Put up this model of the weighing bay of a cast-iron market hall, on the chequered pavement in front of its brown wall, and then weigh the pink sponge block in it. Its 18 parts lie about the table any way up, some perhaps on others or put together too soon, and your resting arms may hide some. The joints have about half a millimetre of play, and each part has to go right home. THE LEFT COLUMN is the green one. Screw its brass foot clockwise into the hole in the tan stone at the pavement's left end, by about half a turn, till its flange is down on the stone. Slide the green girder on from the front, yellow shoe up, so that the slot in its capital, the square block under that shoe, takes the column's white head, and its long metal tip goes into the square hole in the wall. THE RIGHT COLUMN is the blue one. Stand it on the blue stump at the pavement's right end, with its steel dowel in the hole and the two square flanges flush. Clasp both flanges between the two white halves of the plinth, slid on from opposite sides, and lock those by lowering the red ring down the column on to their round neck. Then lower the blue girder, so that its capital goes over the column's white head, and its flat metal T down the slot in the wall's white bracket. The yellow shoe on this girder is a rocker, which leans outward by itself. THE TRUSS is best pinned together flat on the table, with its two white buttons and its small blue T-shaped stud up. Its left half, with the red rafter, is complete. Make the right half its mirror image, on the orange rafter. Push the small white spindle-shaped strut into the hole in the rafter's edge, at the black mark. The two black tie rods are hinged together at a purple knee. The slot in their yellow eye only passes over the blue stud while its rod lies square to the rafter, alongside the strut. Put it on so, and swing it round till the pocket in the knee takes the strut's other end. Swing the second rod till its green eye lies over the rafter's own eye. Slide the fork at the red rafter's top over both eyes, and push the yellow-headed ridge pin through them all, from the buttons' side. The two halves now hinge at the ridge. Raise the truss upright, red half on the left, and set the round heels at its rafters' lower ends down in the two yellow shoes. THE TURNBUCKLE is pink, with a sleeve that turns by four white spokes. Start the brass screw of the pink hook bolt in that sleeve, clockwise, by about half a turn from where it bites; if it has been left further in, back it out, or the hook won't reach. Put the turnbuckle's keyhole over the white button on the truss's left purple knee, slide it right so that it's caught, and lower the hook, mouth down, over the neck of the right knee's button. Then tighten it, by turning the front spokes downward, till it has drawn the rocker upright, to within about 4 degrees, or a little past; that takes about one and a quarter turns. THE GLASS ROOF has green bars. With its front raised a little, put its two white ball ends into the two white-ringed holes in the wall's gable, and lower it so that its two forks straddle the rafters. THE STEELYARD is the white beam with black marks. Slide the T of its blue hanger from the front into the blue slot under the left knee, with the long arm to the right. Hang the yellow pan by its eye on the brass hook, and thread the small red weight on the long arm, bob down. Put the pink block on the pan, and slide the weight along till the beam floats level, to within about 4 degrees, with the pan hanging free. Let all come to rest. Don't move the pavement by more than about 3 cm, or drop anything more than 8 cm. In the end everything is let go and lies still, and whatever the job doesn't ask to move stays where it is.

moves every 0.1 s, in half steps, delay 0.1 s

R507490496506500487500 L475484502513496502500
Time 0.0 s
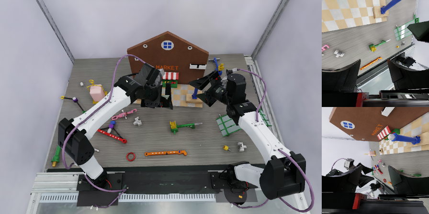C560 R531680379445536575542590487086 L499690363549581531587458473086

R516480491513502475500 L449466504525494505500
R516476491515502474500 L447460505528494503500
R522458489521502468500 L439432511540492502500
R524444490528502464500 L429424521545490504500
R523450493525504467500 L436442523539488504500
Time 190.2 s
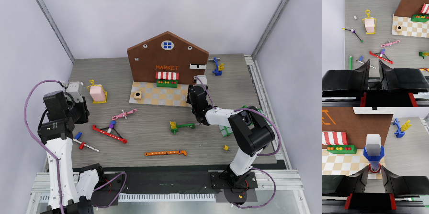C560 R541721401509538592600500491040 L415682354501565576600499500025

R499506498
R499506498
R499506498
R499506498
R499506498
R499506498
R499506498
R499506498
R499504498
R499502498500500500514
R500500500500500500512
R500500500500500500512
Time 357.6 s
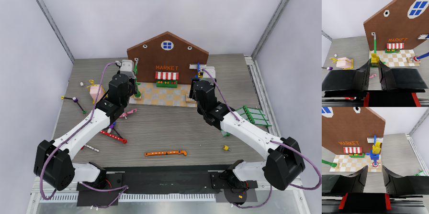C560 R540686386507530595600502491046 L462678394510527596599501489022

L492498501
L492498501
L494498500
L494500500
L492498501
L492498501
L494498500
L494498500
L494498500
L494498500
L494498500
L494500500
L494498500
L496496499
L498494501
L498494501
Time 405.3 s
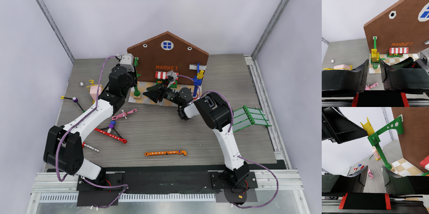C560 R474707396411475538522549584046 L461681406512527596599500487034

L491486473
L492480475
L493478477
L493478477
L493482477
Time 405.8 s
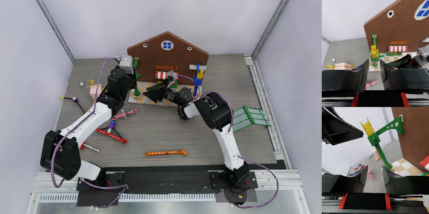C560 R474707396411475538522549584046 L461680402513527596599501487034

L493484483
L494486489
L494488494
L494490494
L494490494
L494488496
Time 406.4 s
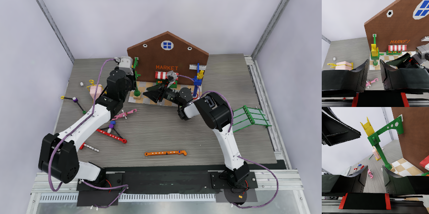C560 R474707396411475538522549584046 L460680401513527595599501487034

L496486495
L496486495
L496486495
L494484496
L494486496
L494486496
L494484496
L494486496
L494486496
L494484496
L494486496
L494484496
L494486496
L494484496
L494484496
L494484496
L494484496
L494484496
L495486497
L497490499
L500496500
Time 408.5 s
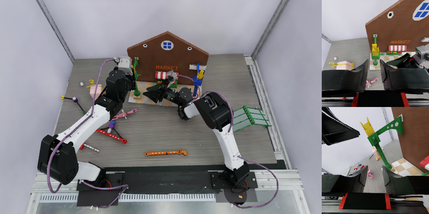C560 R474707396411475538522549584046 L460679400512526596599501488034

hold
hold
L488514483489492491493
L474528464478484484493
L462540447470478478495
L453548439467472475500
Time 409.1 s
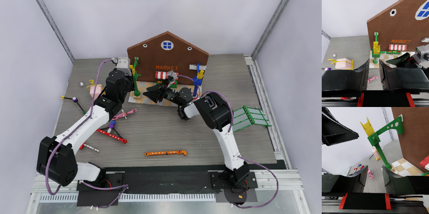C560 R474707396411475538522549584046 L458680397509530595600496491028

L450560436465470476500
L448568437461466477500
L444572438459464477500
L442570437461462477500
L441568435464460478500
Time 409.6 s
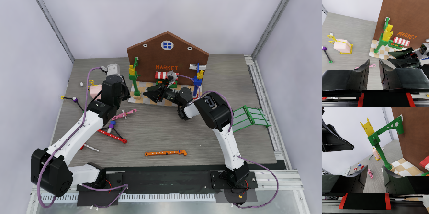C560 R474707396411475538522549584046 L452687386500546589598481510028

L441568433464458478500
L443566434464458480500
L441566435465456482500
L440566431465454482500
L441566429467454483500
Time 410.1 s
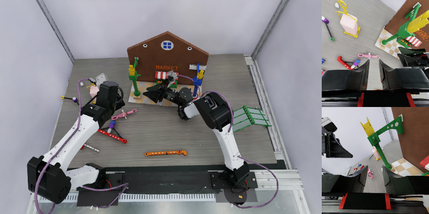C560 R474707396411475538522549584046 L443696375489563577589472535028

L441562429468452485500
L441562429469452487500
L442560430469450489500
L441562429469450489500
L441560427470448491500
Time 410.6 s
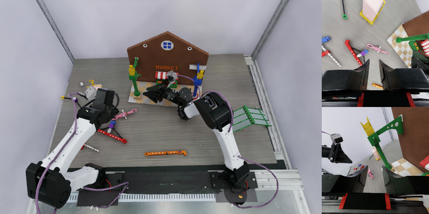C560 R474707396411475538522549584046 L435704364478575562573471562028

L442558424472448492500
L443560426473448494500
L444560430473452496500
L455548445479462499500
L462546462484472501500
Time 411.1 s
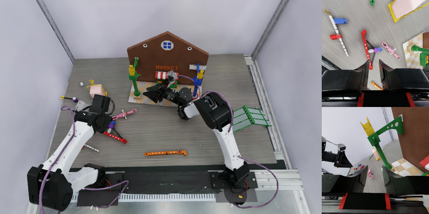C560 R474707396411475538522549584046 L426714353469584544551476583028

L471544476488482502500
L472546484489486504500
L477536493492490502500
L484530501495492504500
L486528502495494504500
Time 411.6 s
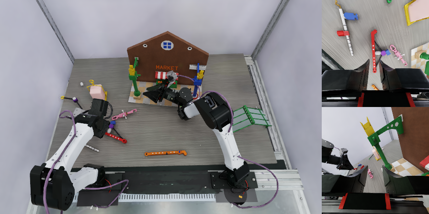C560 R474707396411475538522549584046 L423720349465586536542480588028

L486530502495496504500
L486530502495496504500
L484530503495496504500
L486530502493498504500
L485524500493498504500
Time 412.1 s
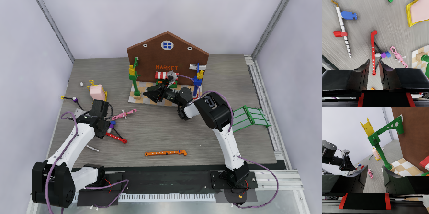C560 R474707396411475538522549584046 L422723350465586536541479589028

L487518498493498504500
L488514495495500504500
L487514494492500502500
L489514491492500502500
L489512491492500502500
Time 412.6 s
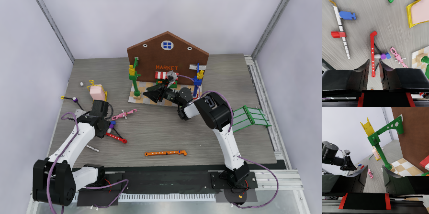C560 R474707396411475538522549584046 L422725351465586537540478589028

L491512492492502502500
L491512492490502503500
L491512490490502503500
L491512490490502503500
L491512490490502503500
L491512490490502503500
L493512490490502503500
L493512492492500502500
L498508492494500502500
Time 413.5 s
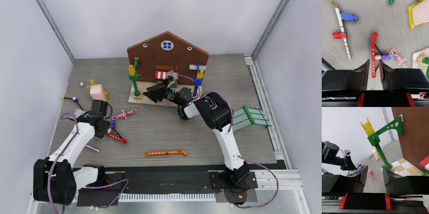C560 R474707396411475538522549584046 L421725351464586536540480589028

L498506492
L498506492
L498506492
L498506492
L498506492
L498506492
L498506494
L498504494
L497502497
L497502497
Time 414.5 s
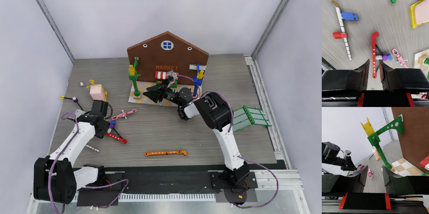C560 R474707396411475538522549584046 L421726351464587534540481590028

L497500497
L497500497
L497500497
L497500497
L497500497
L497500497
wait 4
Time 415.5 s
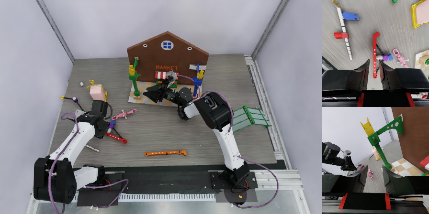C560 R474707396411475538522549584046 L421726350464587533540482590028

L497514503
L494528506
L494528508
L495526516
L499518523506502500500
L499516523506502500500
L500516521506502498500
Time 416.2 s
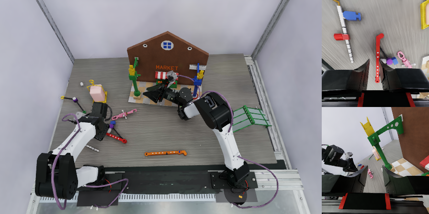C560 R474707396411475538522549584046 L419732349463588530540486590028

L500514521508500498500
L500510521508500498500
L502514518506500498500
L502516518506502498500
L504512518506502498500
